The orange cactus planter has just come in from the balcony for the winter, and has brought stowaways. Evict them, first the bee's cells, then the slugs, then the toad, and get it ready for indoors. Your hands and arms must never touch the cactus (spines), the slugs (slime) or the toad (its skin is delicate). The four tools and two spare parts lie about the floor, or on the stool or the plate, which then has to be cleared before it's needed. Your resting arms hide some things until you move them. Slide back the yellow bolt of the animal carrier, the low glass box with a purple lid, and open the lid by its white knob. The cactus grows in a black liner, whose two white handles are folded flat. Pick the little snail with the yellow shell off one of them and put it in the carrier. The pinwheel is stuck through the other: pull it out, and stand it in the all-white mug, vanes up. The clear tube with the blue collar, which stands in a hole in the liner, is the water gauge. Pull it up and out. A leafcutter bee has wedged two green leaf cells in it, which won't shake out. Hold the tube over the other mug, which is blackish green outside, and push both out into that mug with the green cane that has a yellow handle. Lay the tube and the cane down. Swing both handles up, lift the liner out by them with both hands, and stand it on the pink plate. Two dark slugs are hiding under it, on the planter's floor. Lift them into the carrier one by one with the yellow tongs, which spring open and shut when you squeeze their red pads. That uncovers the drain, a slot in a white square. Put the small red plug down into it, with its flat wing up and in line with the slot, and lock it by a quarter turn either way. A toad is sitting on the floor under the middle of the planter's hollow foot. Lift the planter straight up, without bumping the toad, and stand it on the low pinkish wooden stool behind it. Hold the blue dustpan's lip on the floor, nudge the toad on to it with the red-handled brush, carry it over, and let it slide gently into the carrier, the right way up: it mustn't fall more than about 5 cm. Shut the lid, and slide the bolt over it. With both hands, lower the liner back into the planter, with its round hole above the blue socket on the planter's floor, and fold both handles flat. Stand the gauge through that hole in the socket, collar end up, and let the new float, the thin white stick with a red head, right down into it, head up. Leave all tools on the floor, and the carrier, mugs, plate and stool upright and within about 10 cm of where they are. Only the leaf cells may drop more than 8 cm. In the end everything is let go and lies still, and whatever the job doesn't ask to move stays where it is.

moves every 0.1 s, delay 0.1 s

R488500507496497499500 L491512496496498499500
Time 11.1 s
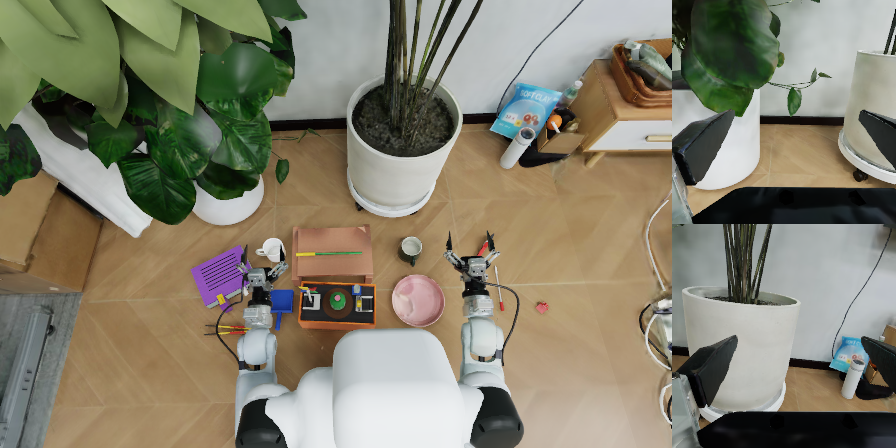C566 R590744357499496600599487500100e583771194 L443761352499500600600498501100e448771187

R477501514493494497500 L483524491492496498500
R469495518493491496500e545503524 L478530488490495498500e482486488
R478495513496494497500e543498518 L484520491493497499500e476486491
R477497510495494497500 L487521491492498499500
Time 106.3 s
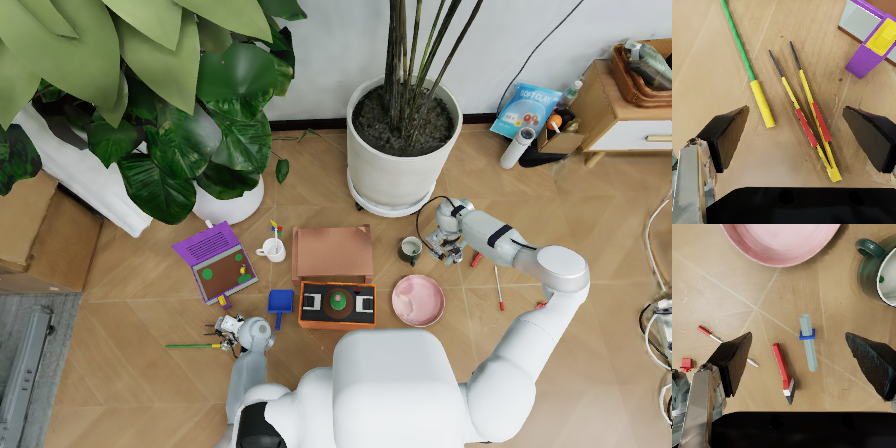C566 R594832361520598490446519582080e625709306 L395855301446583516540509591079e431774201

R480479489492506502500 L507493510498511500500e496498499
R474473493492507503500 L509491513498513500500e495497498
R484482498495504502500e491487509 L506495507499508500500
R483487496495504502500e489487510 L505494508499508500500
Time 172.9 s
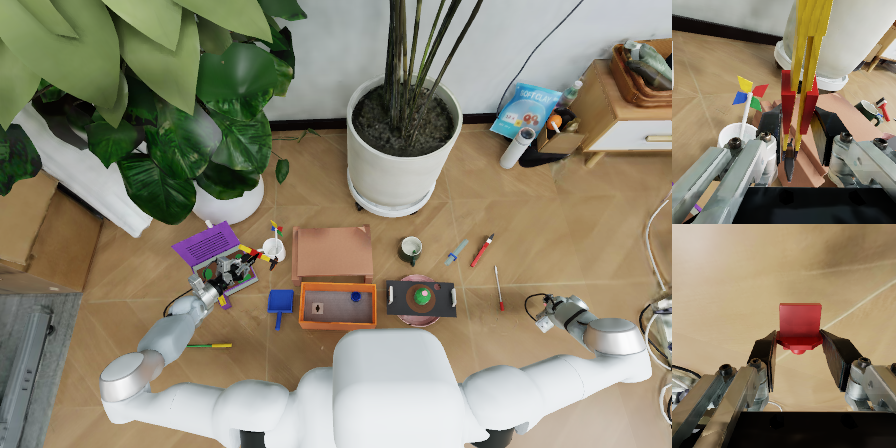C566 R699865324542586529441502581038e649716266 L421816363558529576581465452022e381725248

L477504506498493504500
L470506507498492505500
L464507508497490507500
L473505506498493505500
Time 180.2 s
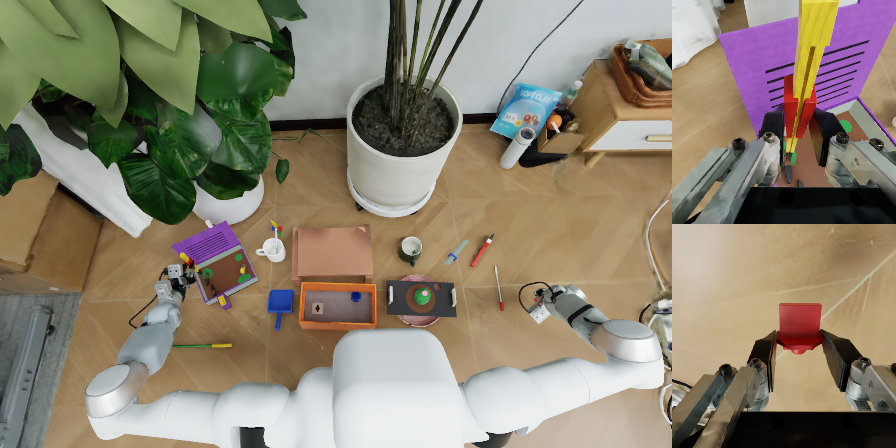C566 R684858328531592523444498583038e651710263 L360830361499558581600499502018e379720242

R478488511499502505490 L487486507497506502507
R478487511499501505490 L490488505497506501500
R473485510498502507490 L492490502494509501500
R467482515499502508490 L485486503494510502500
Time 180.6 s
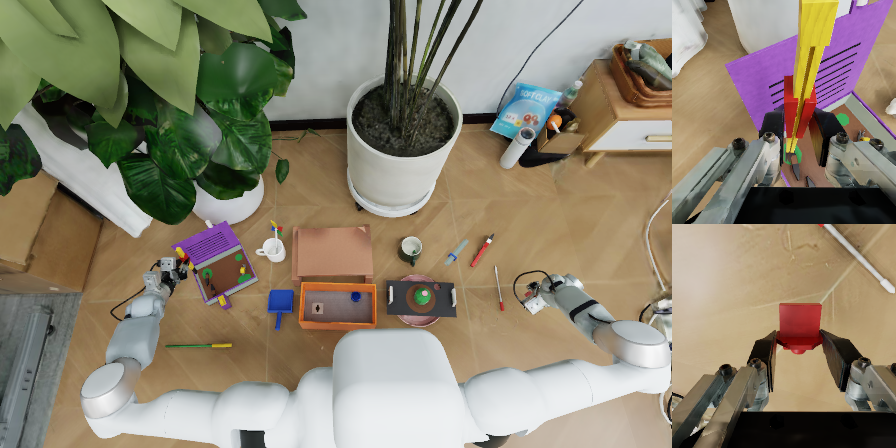C566 R674852331524595519447496584038e652707262 L357826362508564576599501490018e379718243

R478487511499501505490 L487488504497506501500
R478488510499501505490 L489493498497506501500
R474486509498502506490 L494497492495509501500
R467482514498502508490 L488495490494510501500
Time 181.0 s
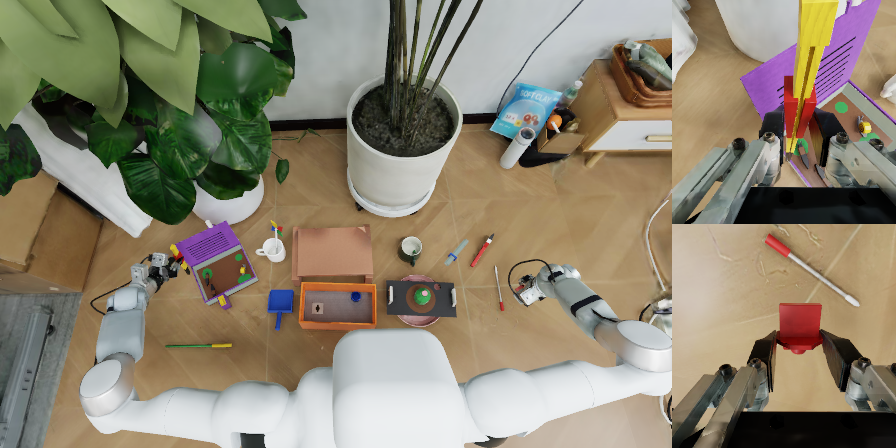C566 R663847335516597516449494586038e652706261 L353822360515569570597501477018e379718245

R478487511499501505490e501502496 L490496494496506501500
R479488509500501505490e501503496 L490498492496506501500
R472489505498502507490 L494501486495509501500
R466486508497502508490 L488500485494510501500
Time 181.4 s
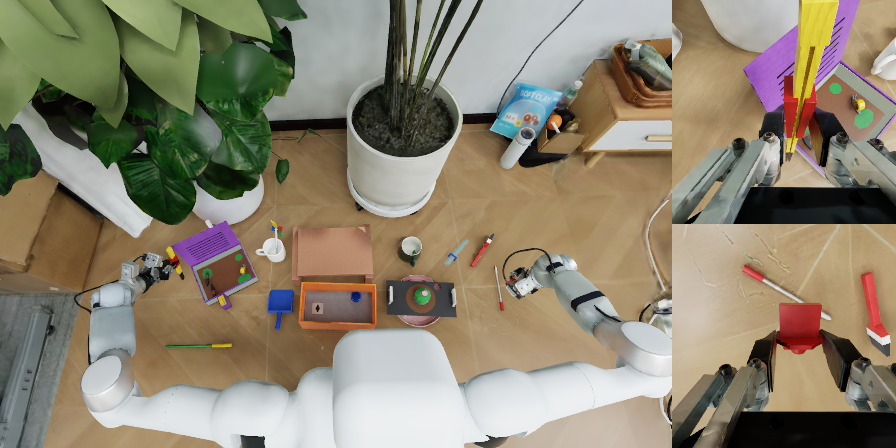C566 R653842337508599513452492587038e652706261 L350821356523574563594501465018e380719248

R477489509499501505490 L491500491496506501500
R476491507499501505490 L491500492497506501500
R470491504498502506490 L494503486495509501500
R463489507498502508490 L490503485494510502500
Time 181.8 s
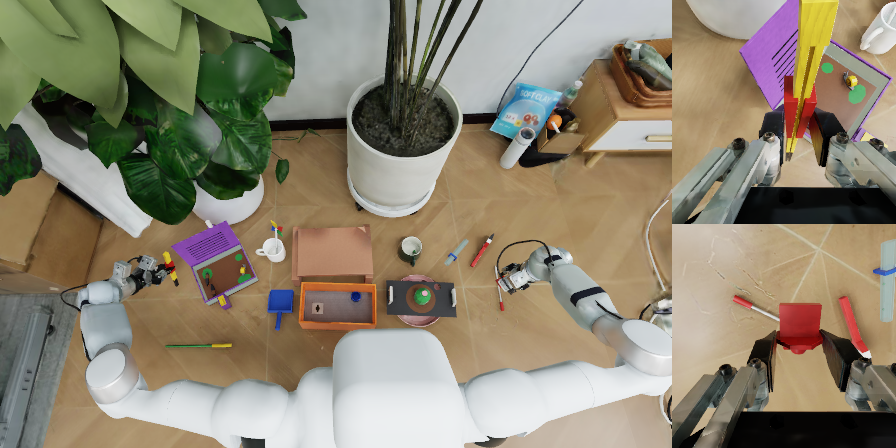C566 R641838340500600510455491589038e652706261 L347821350529579554589499454018e381720253

R475492506499501505490 L492501491496506501500
R477493503499501505490 L492502491496506502500
R469493501498501506490 L493505486495509504500
R462492502498501507490 L492506485494509504500
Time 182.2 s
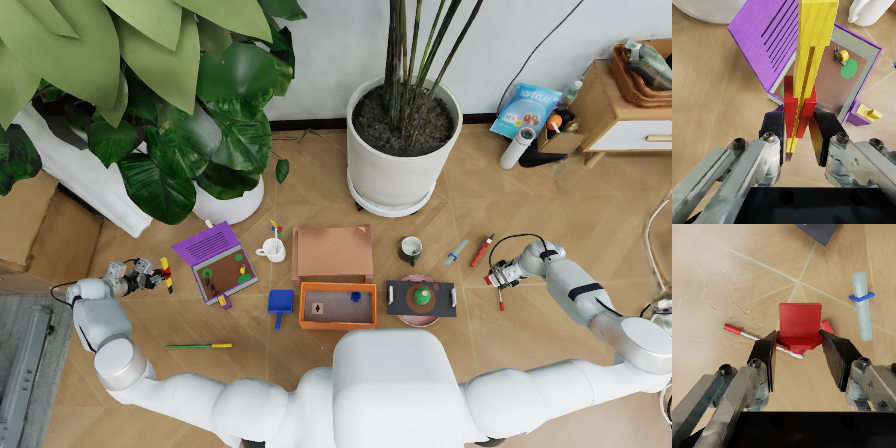C566 R630834340491599507458490590038e652706263 L344822345532584544582498443018e383723259

R474495502499501505490 L494504490496506502500
R476495501499501505490 L494505491496505504500
R470495500498502507490 L494508486495507507500e498497495
R462494500498502508490e499508502 L496510485495509508500e496496492
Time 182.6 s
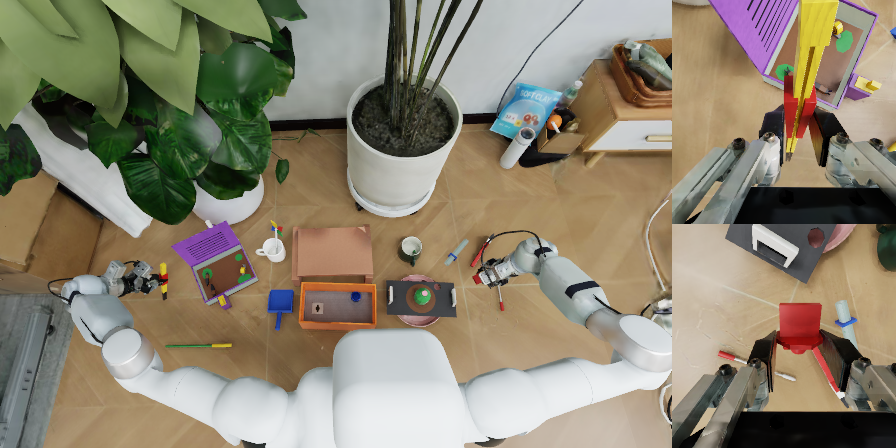C566 R618832341483598505461488591038e651707264 L341825339530589534577499436018e384723263

R475496500498501505490e499508500 L499506492498505505500
R474496499498501505490 L500508492497505505500
R468496499498502506490 L499512487496507508500
R462495499498502508490 L499514487496508509500
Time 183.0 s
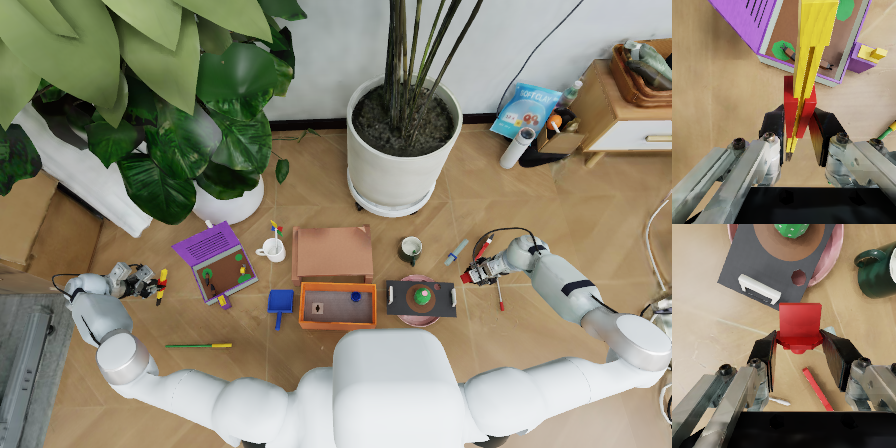C566 R606830341475597503465488593038e651709265 L339828335523593528571504430018e383722260

R475497498498501505490 L502509490497506505500
R476496499498501505490 L503511491496506505500
R468495499498501506490 L499513489496507508500
R462495499497501507490 L500515488495507509500
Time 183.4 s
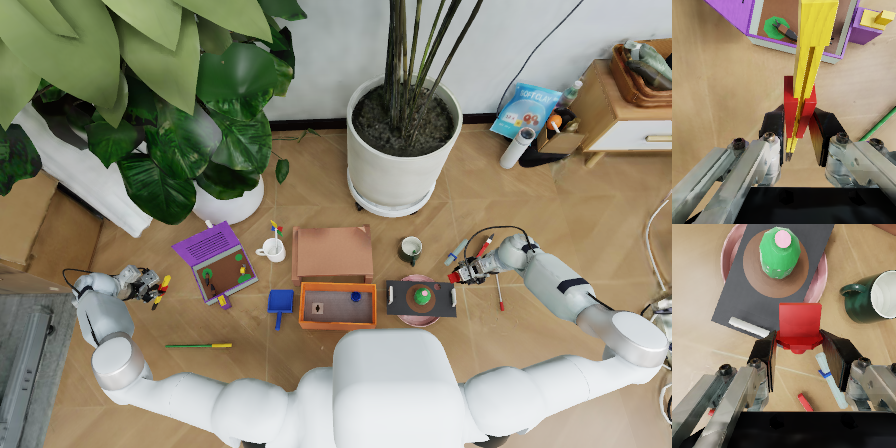C566 R594828340467594501468488594038e650710267 L338832331516596522564507423018e382720257

R475497498498501505490 L502510492497505505500
R476496499498501505490 L503511493497506505500
R469495499498502507490 L499513490496507508500
R461494499498502508490 L501516488495507509500
